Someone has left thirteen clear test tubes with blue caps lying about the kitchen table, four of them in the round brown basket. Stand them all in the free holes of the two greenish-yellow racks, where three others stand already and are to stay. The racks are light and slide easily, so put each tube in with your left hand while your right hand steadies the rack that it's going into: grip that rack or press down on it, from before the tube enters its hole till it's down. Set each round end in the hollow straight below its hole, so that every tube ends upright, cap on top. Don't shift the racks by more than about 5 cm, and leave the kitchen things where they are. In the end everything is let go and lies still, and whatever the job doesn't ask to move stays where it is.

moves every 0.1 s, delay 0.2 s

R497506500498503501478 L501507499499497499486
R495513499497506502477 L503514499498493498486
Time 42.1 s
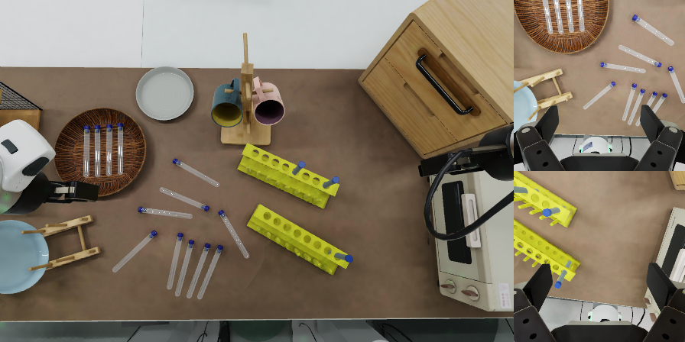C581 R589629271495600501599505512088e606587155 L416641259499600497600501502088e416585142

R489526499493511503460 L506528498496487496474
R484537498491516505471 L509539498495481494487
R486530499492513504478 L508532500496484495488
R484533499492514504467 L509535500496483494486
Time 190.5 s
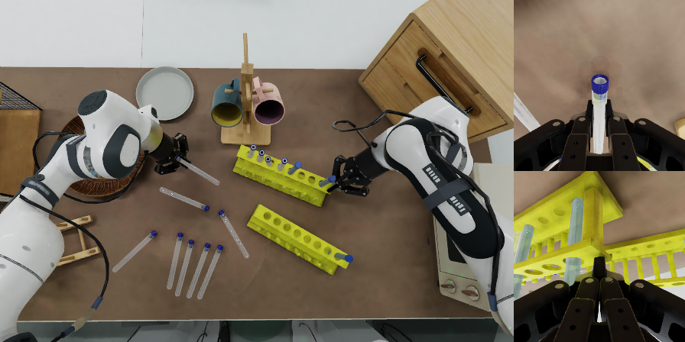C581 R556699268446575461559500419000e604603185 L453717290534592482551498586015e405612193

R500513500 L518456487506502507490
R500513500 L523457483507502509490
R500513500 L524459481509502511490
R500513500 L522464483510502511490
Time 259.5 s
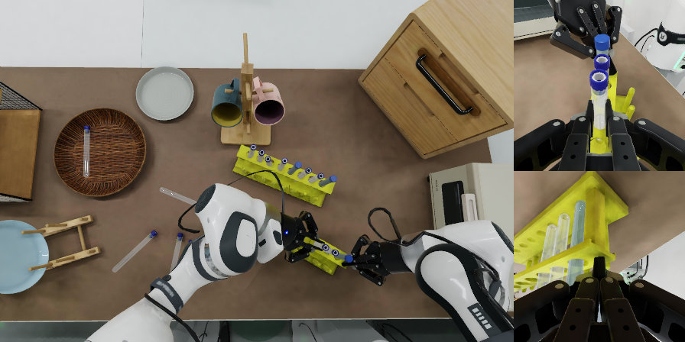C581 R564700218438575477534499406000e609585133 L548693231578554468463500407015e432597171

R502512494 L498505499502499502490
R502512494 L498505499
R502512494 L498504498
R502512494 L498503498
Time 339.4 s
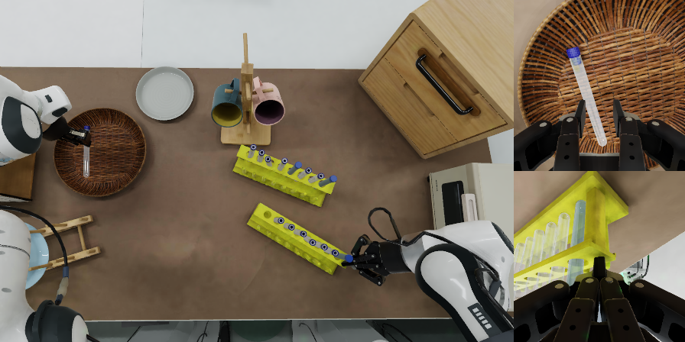C581 R564700218438575477534500406000e609585133 L377711304505600491599494487034e410618198

R503512494 L496507505489487503500
R503512494 L496507504490488502500
R503512494 L496507503491491501500
R503512494 L496506502492493500500
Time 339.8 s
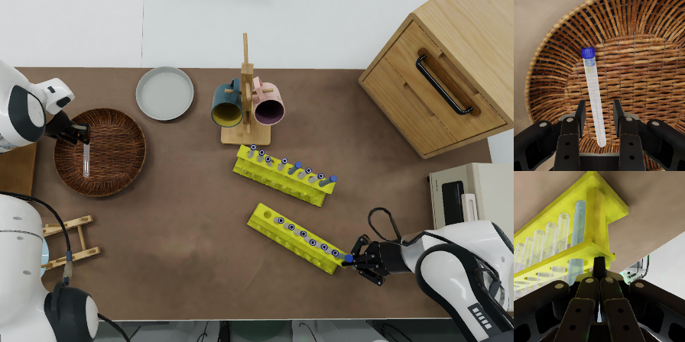C581 R564700218438575477534500406000e609585133 L375712306501599484600499500034e410626203

R503512494 L496505501493494499500
R503512494 L498504500495496499500
R503512494 L500502499495497498500
R503512494 L503501497496498498500
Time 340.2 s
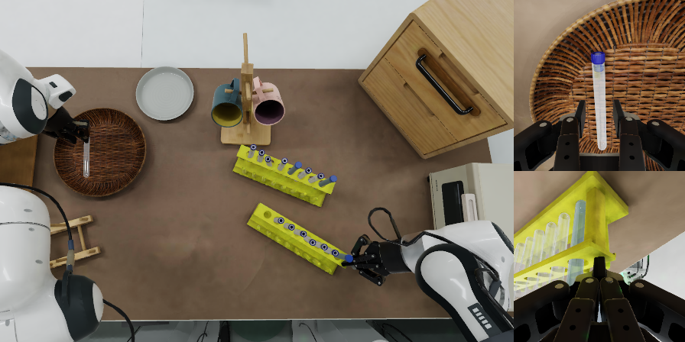C581 R564700218438575477534500406000e609585133 L373714307500598481600502506034e408631206

R503512494 L504500496496499497500
R503512494 L504500496496499497500
R503512494 L504500495496499497500
R503512494 L503500497497499497500
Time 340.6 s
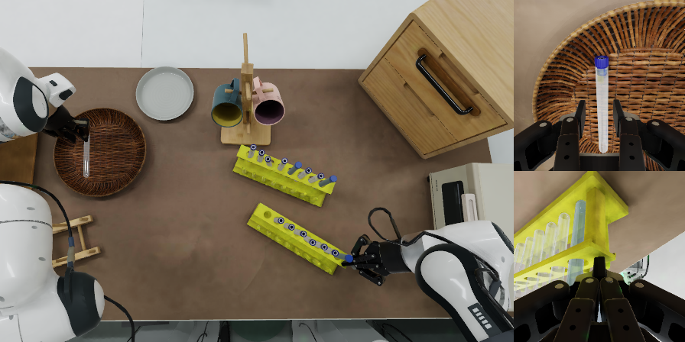C581 R564700218438575477534500406000e609585133 L373714307499598480600502506034e407634207

R503512494 L504499499498499497500
R503512494 L505497501
R503512494 L505497502
R503512494 L504497502
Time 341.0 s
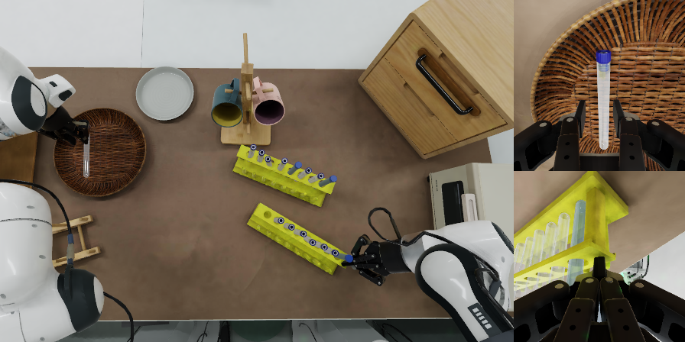C581 R564700218438575477534500406000e609585133 L372715306501597477600501507034e406636208

R503512494 L503499501
R503512494 L502500500
R503512494
R503512494
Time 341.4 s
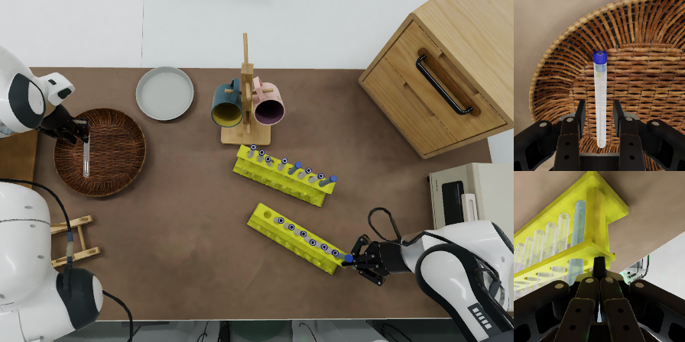C581 R564700218438575477534500406000e609585133 L373714307502597477600500507034e405636208

R503512494
R503512494
R503512494
R503512494
R503512494 L501506499
R503512494 L502512499
R503512494 L501518499
R503512494 L501521500
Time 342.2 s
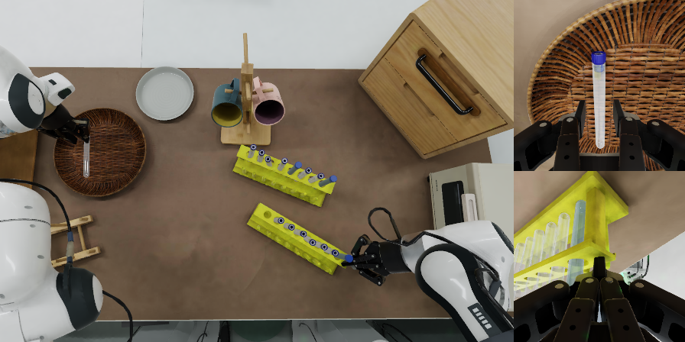C581 R564700218438575477534500406000e609585133 L373715306503597476600499508034e405637208

R503512494 L501520502
R503512494 L501517504
R503512494 L501513504
R503512494 L501510504503501502500
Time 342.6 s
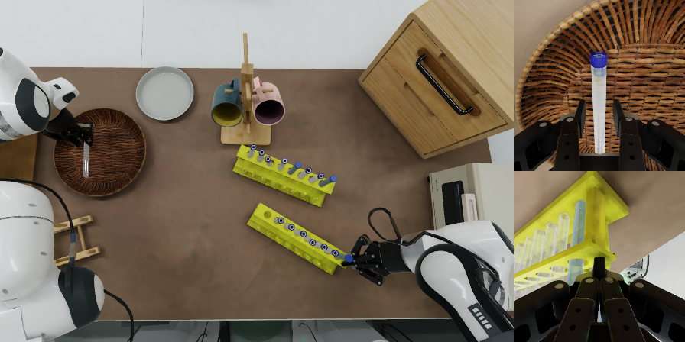C581 R564700218438575477534500406000e609585133 L374720305504597475600498508034e405638209

R503512494 L500508504503501502500
R503512494 L501506504
R503512494 L501504503502501501467
R503512494 L501504503502501501467
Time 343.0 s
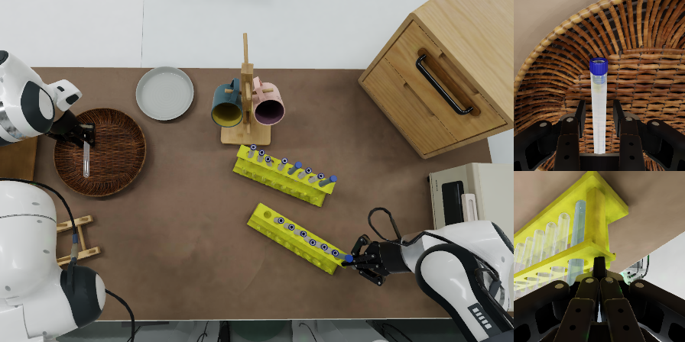C581 R564700218438575477534500406000e609585133 L374722306503597476600499508034e406638209

R503512494 L500504503502501501470
R503512494 L499505502502501502486
R503512494 L500496502502501502486
R503512494 L502487501502501502486
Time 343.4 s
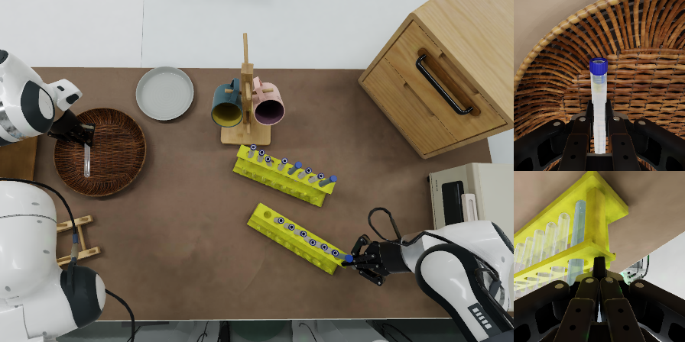C581 R564700218438575477534500406000e609585133 L374722306504597476600498508015e406638209

R503512494 L510474498
R503512494 L517462494
R503512494 L530451488501504499490
R503512494 L539444482500506497490
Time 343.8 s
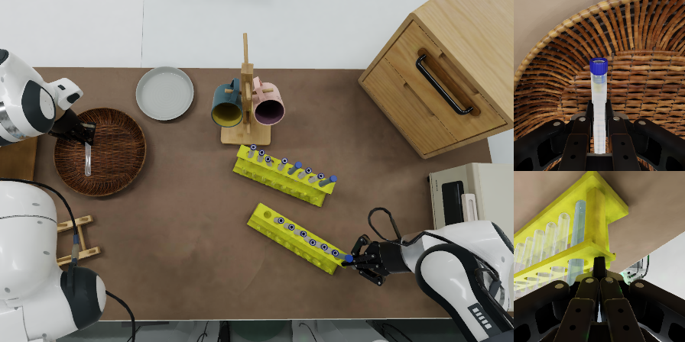C581 R564700218438575477534500406000e609585133 L376719307503598478600498507015e407635208

R503512494 L549444475501511493490
R503512494 L555446470501515489490
R503512494 L554455468502517487490
R503512494 L550462468502517485490
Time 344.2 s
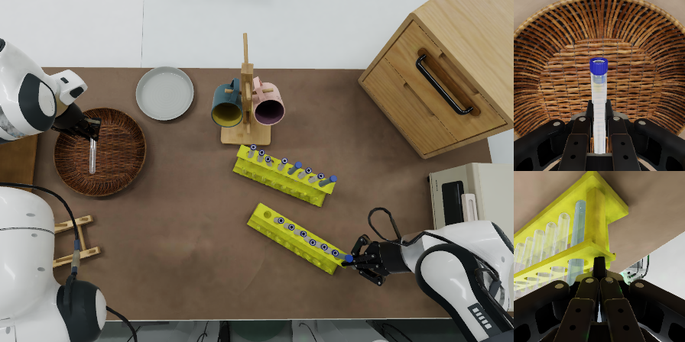C581 R564700218438575477534500406000e609585133 L389705306506598481600494500015e412625203

R503512494 L546468470502516485490
R503512494 L544472473503515485490
R503512494 L544474475503515486490
R503512494 L545475476504515486490
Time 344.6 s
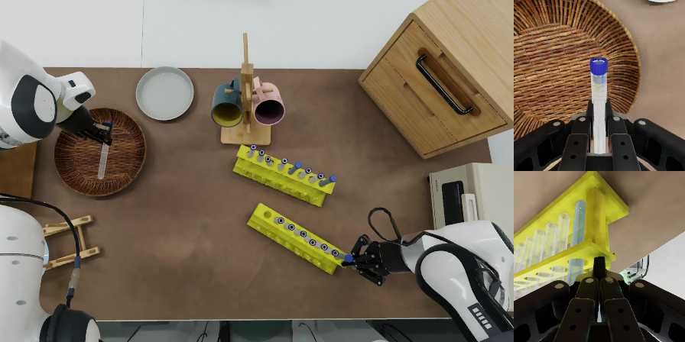C581 R564700218438575477534500406000e609585133 L404696300516597482597481485015e415615196

R503512494 L545475477505515486490
R503512494 L545476477505515486490
R503512494 L544476478506515486490
R503512494 L543477479506514487490
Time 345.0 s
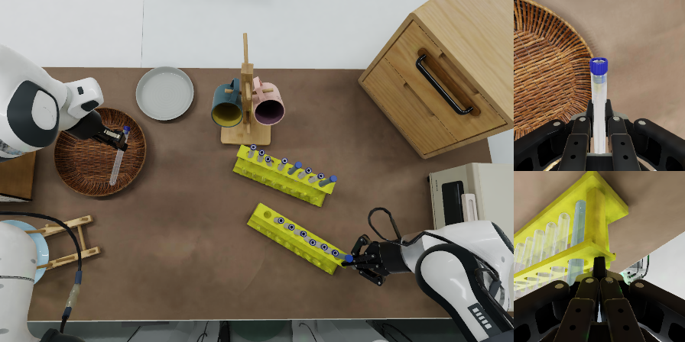C581 R564700218438575477534500406000e609585133 L418691295527595482591469471015e416609190

R503512494 L543478479506514487490
R503512494 L543479480506514487490
R503512494 L543480480507514486490
R503512494 L543481480507513486490
